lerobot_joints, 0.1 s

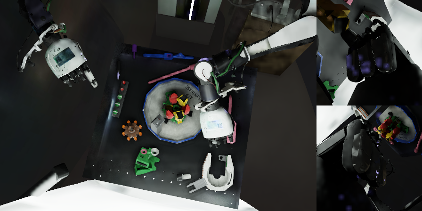R joints 1 -31 69 69 -42 -136, 427 -268 208, -16 42 -89, -74 -65 -17, 91, tips 13 132 73, 16 14 81, 16 74 8, 35 72 0, 52 73 -14. L joints 19 -84 68 73 81 -24, 477 157 58, 10 -16 -98, 86 51 0, 35, tips 33 -99 69, 30 -37 71, 21 -72 11, 36 -69 -3, 50 -67 -14. Camera 735 22 1182, -25 -5 -97, -22 98 0
{"right_j1.pos": 1.2, "right_j2.pos": -30.9, "right_j3.pos": 68.9, "right_j4.pos": 69.5, "right_j5.pos": -42.1, "right_j6.pos": -136.3, "right_grip.pos": 95, "right_thumb_x.pos": 12.5, "right_thumb_y.pos": 131.7, "right_thumb_z.pos": 72.9, "right_index_x.pos": 16.0, "right_index_y.pos": 13.7, "right_index_z.pos": 81.2, "right_middle_x.pos": 15.9, "right_middle_y.pos": 74.3, "right_middle_z.pos": 8.5, "right_ring_x.pos": 35.2, "right_ring_y.pos": 72.4, "right_ring_z.pos": -0.4, "right_little_x.pos": 51.5, "right_little_y.pos": 73.1, "right_little_z.pos": -14.1, "left_j1.pos": 18.9, "left_j2.pos": -84.0, "left_j3.pos": 67.8, "left_j4.pos": 72.8, "left_j5.pos": 80.6, "left_j6.pos": -24.0, "left_grip.pos": 37, "left_thumb_x.pos": 32.8, "left_thumb_y.pos": -99.5, "left_thumb_z.pos": 69.1, "left_index_x.pos": 30.2, "left_index_y.pos": -37.3, "left_index_z.pos": 70.7, "left_middle_x.pos": 20.5, "left_middle_y.pos": -71.8, "left_middle_z.pos": 11.4, "left_ring_x.pos": 35.6, "left_ring_y.pos": -69.5, "left_ring_z.pos": -3.0, "left_little_x.pos": 50.0, "left_little_y.pos": -67.5, "left_little_z.pos": -14.5}

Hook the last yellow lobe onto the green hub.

{"right_j1.pos": 1.2, "right_j2.pos": -30.9, "right_j3.pos": 68.9, "right_j4.pos": 69.5, "right_j5.pos": -42.1, "right_j6.pos": -136.3, "right_grip.pos": 100, "right_thumb_x.pos": 12.7, "right_thumb_y.pos": 130.9, "right_thumb_z.pos": 73.1, "right_index_x.pos": 16.0, "right_index_y.pos": 14.0, "right_index_z.pos": 81.2, "right_middle_x.pos": 15.9, "right_middle_y.pos": 74.3, "right_middle_z.pos": 8.5, "right_ring_x.pos": 35.2, "right_ring_y.pos": 72.4, "right_ring_z.pos": -0.4, "right_little_x.pos": 51.5, "right_little_y.pos": 73.1, "right_little_z.pos": -14.1, "left_j1.pos": 20.6, "left_j2.pos": -83.3, "left_j3.pos": 67.5, "left_j4.pos": 73.4, "left_j5.pos": 80.3, "left_j6.pos": -25.2, "left_grip.pos": 43, "left_thumb_x.pos": 32.8, "left_thumb_y.pos": -98.9, "left_thumb_z.pos": 69.0, "left_index_x.pos": 30.2, "left_index_y.pos": -37.9, "left_index_z.pos": 70.5, "left_middle_x.pos": 20.5, "left_middle_y.pos": -71.8, "left_middle_z.pos": 11.5, "left_ring_x.pos": 35.6, "left_ring_y.pos": -69.5, "left_ring_z.pos": -3.0, "left_little_x.pos": 50.0, "left_little_y.pos": -67.5, "left_little_z.pos": -14.5}
